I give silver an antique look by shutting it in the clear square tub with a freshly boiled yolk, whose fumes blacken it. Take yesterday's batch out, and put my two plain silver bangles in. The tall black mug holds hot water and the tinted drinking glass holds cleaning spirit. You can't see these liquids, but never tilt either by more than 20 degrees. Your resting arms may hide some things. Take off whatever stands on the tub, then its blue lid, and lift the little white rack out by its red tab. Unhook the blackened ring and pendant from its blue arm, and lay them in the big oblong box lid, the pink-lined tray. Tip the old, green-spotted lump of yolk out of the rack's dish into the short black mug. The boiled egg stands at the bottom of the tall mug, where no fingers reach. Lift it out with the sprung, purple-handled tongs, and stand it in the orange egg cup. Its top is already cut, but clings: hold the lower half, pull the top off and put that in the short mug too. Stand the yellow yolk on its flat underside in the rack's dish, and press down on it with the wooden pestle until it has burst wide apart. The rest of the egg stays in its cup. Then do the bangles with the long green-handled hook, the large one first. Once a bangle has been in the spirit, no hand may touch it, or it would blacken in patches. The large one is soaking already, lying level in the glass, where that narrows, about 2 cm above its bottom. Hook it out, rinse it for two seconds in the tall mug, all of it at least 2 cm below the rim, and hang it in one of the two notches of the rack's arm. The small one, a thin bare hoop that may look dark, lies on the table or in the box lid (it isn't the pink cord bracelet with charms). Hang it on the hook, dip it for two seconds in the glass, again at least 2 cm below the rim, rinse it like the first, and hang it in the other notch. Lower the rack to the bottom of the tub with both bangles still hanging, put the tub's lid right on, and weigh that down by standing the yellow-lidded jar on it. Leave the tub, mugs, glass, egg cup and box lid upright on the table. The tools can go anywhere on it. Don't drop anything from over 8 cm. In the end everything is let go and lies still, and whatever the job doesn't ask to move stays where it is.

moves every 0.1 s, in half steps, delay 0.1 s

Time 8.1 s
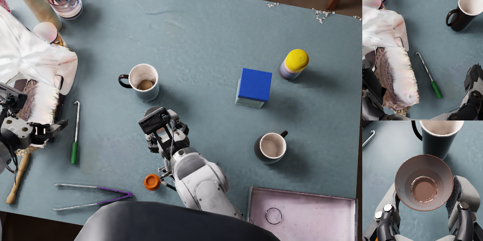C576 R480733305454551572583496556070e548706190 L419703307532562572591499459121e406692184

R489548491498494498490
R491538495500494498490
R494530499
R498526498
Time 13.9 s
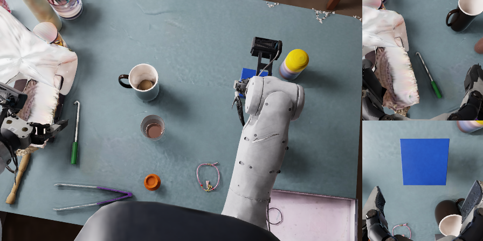C576 R548728326508590543599498487115e527693227 L419703307532562572591499459121e406692184

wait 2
R503516508
R504530516
R504540518
R506536516e535510505
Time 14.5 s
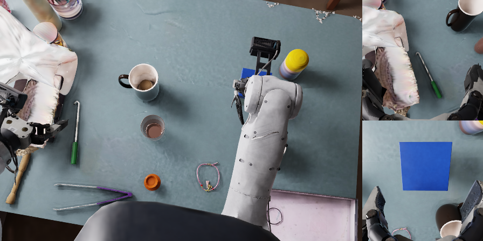C576 R548733329507590544599498487115e529693228 L419703307532562572591499459121e406692184

R505530512e538510502
R509524511
R503514508
R501510506
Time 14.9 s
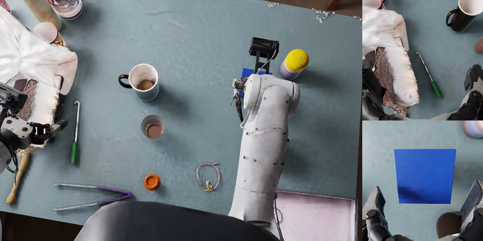C576 R549738331507590543599498487115e534694228 L419703307532562572591499459121e406692184

R503510506e522506500
R503512506e526506499
R507512505
R503512506
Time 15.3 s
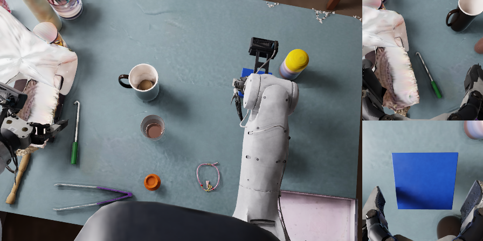C576 R549740332507590543599498487115e536695229 L419703307532562572591499459121e406692184

R501512506
R502508504
R502502500e512502499
Re512504499
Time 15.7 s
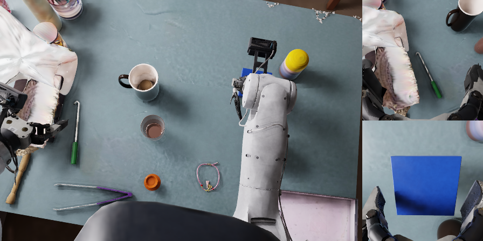C576 R549742333507590543599499487115e537695229 L419703307532562572591499459121e406692184

hold
hold
hold
R500500500500502500460
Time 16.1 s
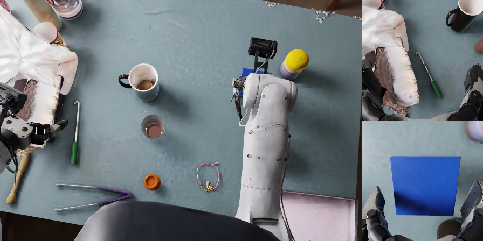C576 R549742333507590543599498487115e538695229 L419703307532562572591499459121e406692184

R500500500500502500460
R500500500500500500460
R500500500500500500460
R500500500500500500460
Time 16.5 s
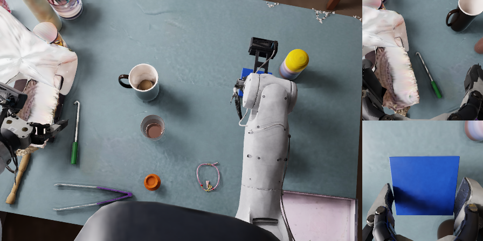C576 R550742333508590543599498486091e538695229 L419703307532562572591499459121e406692184

R500500500500500500460
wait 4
R500484500
R500468500
R500456504
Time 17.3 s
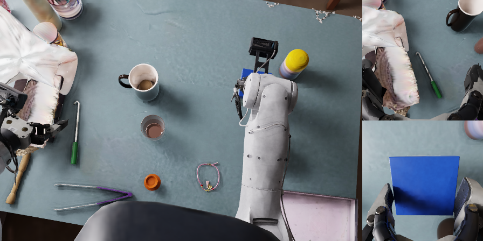C576 R550739332508590542599498486091e538694230 L419703307532562572591499459121e406692184

R498454504
R519444508
R539436512e511486525
R562456498e489490511
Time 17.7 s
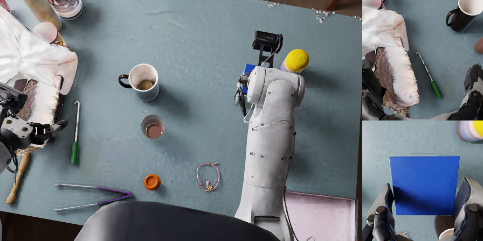C576 R551731332507590542599498487091e538693231 L419703307532562572591499459121e406692184

R568482477502498500490
R555500468
R544514459500498504490
R541522450500496502490
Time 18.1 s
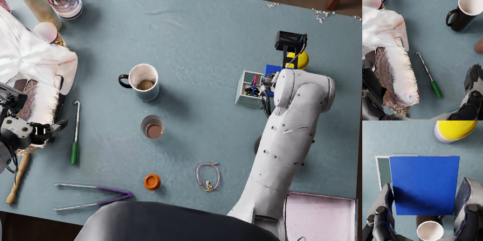C576 R565727328507590544599498490091e534693231 L419703307532562572591499459121e406692184

R542530441500496500490
R545536453500492502490
R553542464500488500490
R552538475498492498490
